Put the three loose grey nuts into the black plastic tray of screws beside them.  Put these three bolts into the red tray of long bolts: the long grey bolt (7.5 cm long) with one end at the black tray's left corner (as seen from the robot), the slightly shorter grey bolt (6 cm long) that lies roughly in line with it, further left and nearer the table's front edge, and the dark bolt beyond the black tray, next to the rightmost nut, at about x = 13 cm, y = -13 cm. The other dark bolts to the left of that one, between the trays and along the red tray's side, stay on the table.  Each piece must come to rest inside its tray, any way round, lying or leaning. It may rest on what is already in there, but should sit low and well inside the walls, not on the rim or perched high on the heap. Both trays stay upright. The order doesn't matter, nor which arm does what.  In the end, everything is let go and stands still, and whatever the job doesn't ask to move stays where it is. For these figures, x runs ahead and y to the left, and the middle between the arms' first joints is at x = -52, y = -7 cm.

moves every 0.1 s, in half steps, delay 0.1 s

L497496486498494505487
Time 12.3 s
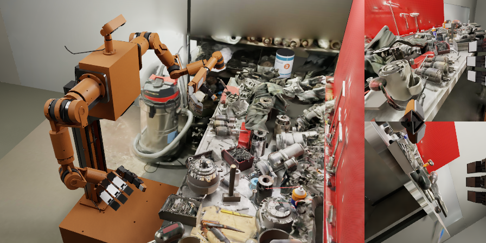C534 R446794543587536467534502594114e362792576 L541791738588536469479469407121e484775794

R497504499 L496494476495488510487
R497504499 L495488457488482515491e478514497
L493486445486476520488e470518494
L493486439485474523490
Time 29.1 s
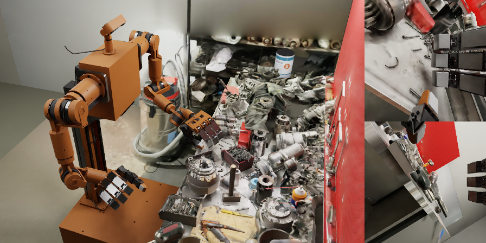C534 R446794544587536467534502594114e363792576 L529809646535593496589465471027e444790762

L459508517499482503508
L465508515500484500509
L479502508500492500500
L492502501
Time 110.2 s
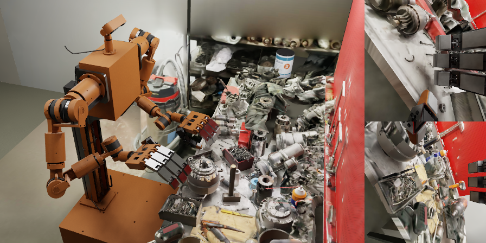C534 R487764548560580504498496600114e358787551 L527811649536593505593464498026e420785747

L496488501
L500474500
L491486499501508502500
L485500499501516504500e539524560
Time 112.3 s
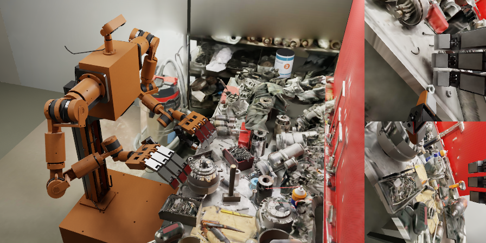C534 R487764548560580504498496600114e358787551 L521814650531595501594470483024e428789760

L498502501500500500494
L498500501500500500495
L500500500500500500495
hold
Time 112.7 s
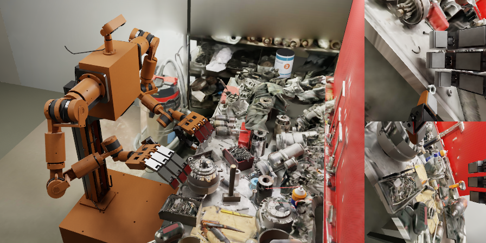C534 R487764548560580504498496600114e358787551 L521814650531595501594470483012e427789760

hold
L500492500
L500486500
L500490500
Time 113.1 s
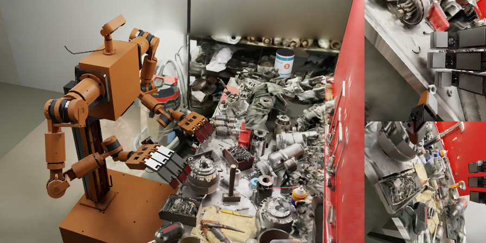C534 R487764548560580504498496600114e358787551 L521814650530595501594470483013e427789760

hold
hold
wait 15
L502480495496500501500
L504458488495502504500
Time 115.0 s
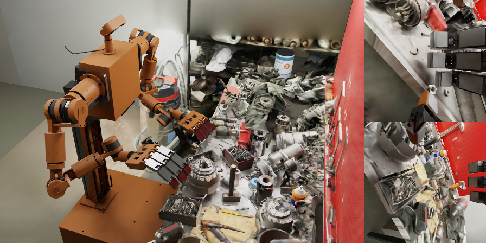C534 R487764548560580504498496600114e358787551 L521812650530595501594471483013e428789760

L508440476489502506500
L513430465486502507500
L506442451486502507500
L498454441486502507500
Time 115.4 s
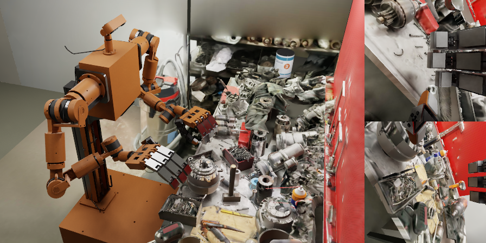C534 R487764548560580504498496600114e358787551 L522800644525596492595474484013e431789758

L488468419486502507500
L481478401486502507500
L476486398486502507500
L476490400488502507500
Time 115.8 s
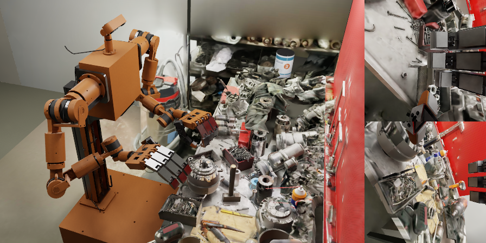C534 R487764548560580504498496600114e358787551 L519794626520596482596478485013e431786743

L480502416489502506500
L484508431491502505500
L487518454494500502500
L493526469496500501500
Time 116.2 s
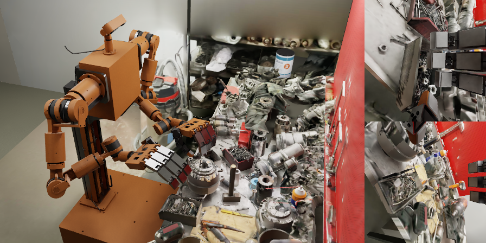C534 R487764548560580504498496600114e358787551 L515796610516596476597480485013e430781729

L496530482
L500528494
L500516500
hold
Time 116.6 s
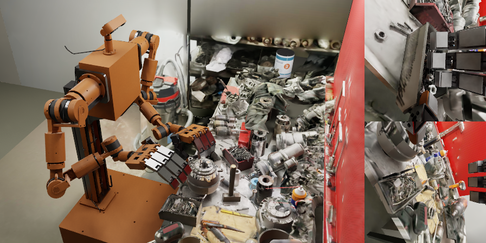C534 R487764548560580504498496600114e358787551 L514802606515596475597481485013e432779725

hold
hold
L502498499500500500511
L500498500500500500511
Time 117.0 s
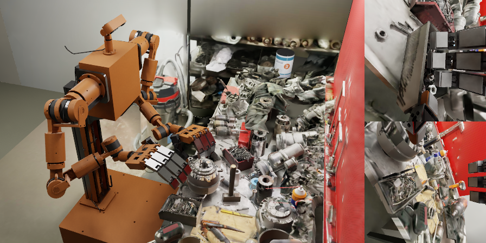C534 R487764548560580504498496600114e358787551 L514802606515596475597481485017e432779725

hold
hold
hold
hold
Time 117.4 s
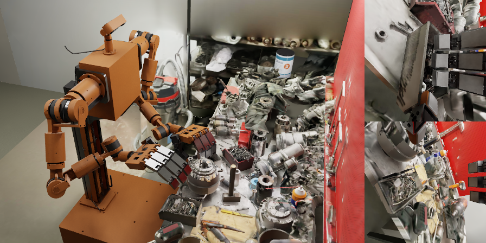C534 R487764548560580504498496600114e358787551 L514802606515596475597481485022e432779725

hold
L500500500500500500505
L500500500500500500505
hold
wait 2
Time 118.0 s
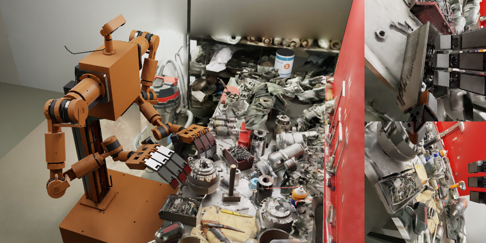C534 R487764548560580504498496600114e358787551 L514802606515596474597481485026e432779725

hold
L503486501
L501470504
L509458520
L517452534
L529466557
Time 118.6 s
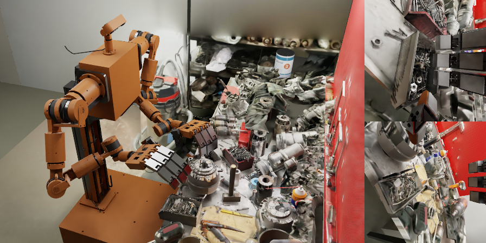C534 R487764548560580504498496600114e358787551 L516793609515595474597481485026e431780728

L536482574
L537494578504498499500
L536500574503496497500
L526510561507492495500
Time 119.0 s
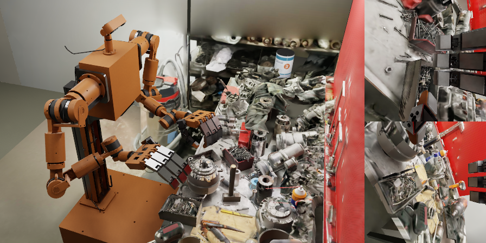C534 R487764548560580504498496600114e358787551 L523789624516595475597480486026e433785739

L520516550511488494500
L510526535514482493500
L504534524516478492500
L496538512518478491500
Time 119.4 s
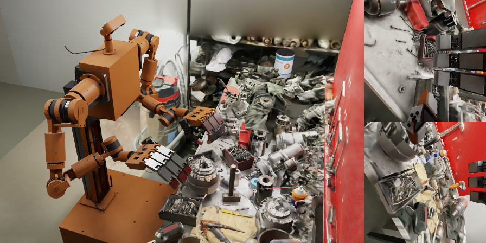C534 R487764548560580504498496600114e358787551 L528793634524596486597475495026e428785741

L494542506520476491500
L492538501516478492500
L492534501514478493500e473476472
L494524500509484497500
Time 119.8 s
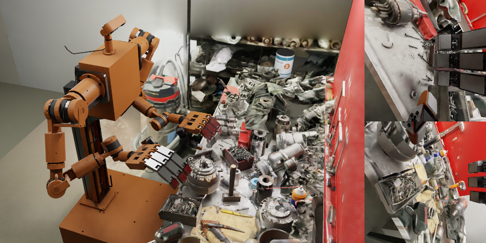C534 R487764548560580504498496600114e358787551 L527802636533594506594466508026e416778730

L492516496503492501500
L497508499
hold
hold
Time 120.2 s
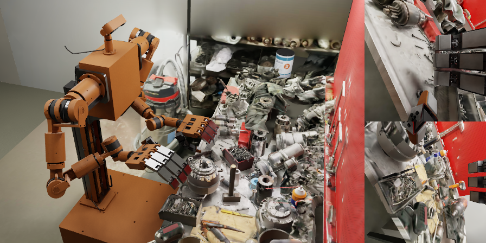C534 R487764548560580504498496600114e358787551 L526805636533594511593465513026e415777730

hold
L510508503498498494492
L519516506496498489492
L517520505494498489500
L514520503495498491500e513498484
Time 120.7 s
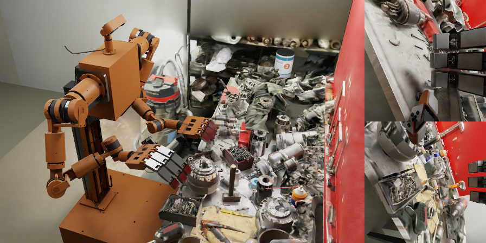C534 R487764548560580504498496600114e358787551 L528807636538592509591461515018e418778730

L507520502e506494483
L502520499
L500510500
hold
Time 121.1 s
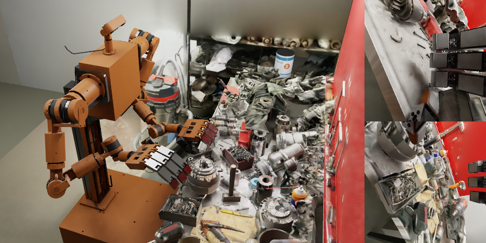C534 R487764548560580504498496600114e358787551 L530811636541591508590458516018e420778728

hold
hold
L492502514
L486502526
L482502532
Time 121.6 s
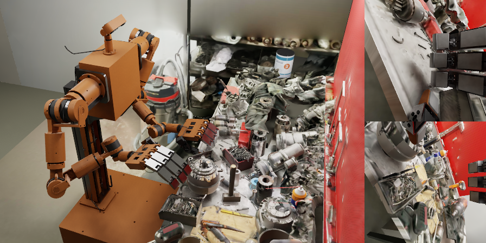C534 R487764548560580504498496600114e358787551 L529811638541591507590459516018e418778729

L480502533e467494514
L479502531e467492510
L481502530
L491488516
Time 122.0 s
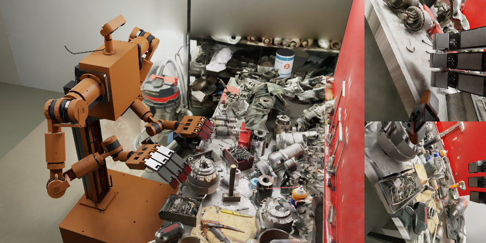C534 R487764548560580504498496600114e358787551 L525811645541591507590459516018e413778733

L498474505
L496482499501508504500
L492498495503518508500
L487506494505526509513
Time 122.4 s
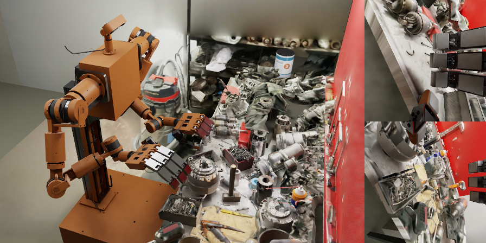C534 R487764548560580504498496600114e358787551 L523808646538592506591461512018e412779738

L483506495508532510513
L486506497508532510510
L488510496507530508510
L495516498503518503500e541514532
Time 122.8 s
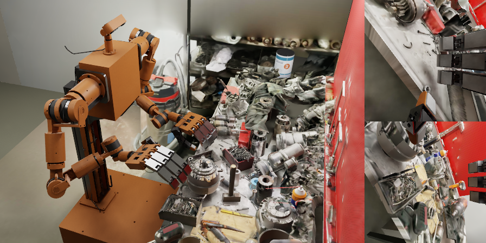C534 R487764548560580504498496600114e358787551 L519810644531595501595470488038e422787753

L501524502502506499500e506502498
L500514500
hold
hold
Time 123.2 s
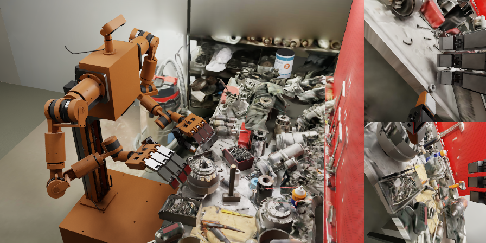C534 R487764548560580504498496600114e358787551 L519814644531595501594470483039e427789756

hold
L500500500
L500502500
L500504500
L500504500
L500502500500500500492
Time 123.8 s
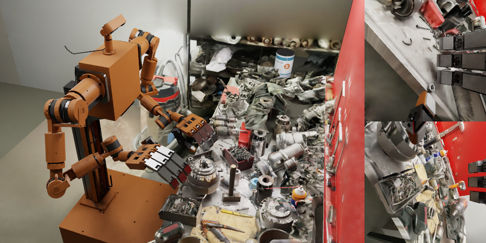C534 R487764548560580504498496600114e358787551 L519813644531595501594470483039e427789756

L500504500500500500492
L500504500500500500496
L500504500500500500495
L501504502500500500496
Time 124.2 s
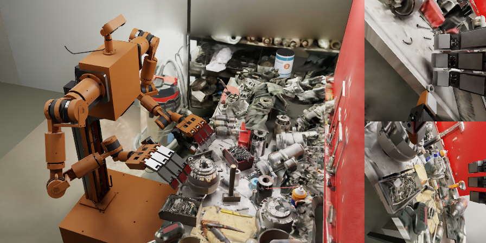C534 R487764548560580504498496600114e358787551 L519814644531595501594470483024e427789756

L499502503500500500495
L500502500500500500496
L500502500501500502494
hold
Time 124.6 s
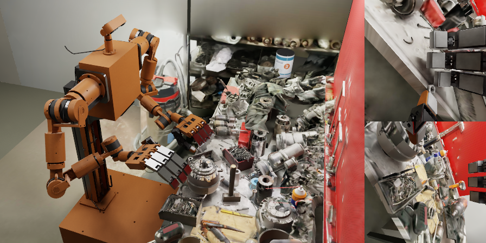C534 R487764548560580504498496600114e358787551 L519814644531595501594470483013e427788756

Le493498492
L500492500e494498494
L500486500
L500492500
